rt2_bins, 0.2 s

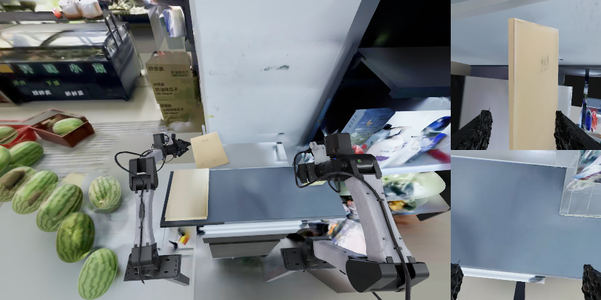R 248 -309 266, 45 4 -89, 8 -100 0, 88. L 630 224 -1, 50 -77 -40, 7 -42 90, 49. Camera -115 36 885, 62 -4 -78, -5 -100 0

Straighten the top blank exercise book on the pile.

0 128 128 128 128 128 128 14 128 128 128 128 129 129 123
